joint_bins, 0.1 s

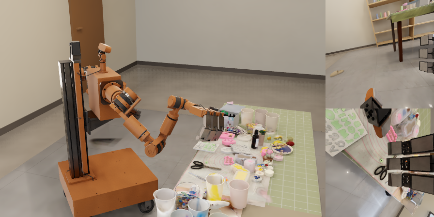R joints 130 -52 -58 -103 -48 69 4, 323 -925 95, -9 -3 -100, 80 60 -9, 28, tips -134 -58 126, -127 -88 124, -105 -117 124, -83 -142 111. L joints -93 -53 -114 79 -98 -133 -7, 425 432 -219, 93 -2 -36, 10 -95 31, 121, tips -132 37 143, -216 178 107, -192 209 105, -162 233 94. Torso joints 316. Base. Camera -612 -2297 860, 40 85 -34, 90 -43 0

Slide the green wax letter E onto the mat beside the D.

129 124 124 132 119 130 135 61 128 128 128 128 128 128 128 128 128 128 128 128 128 128 128 128 128 128 128 255 128 128 128 128 128 128 128 128 128 128 128 128 128 128 128 128
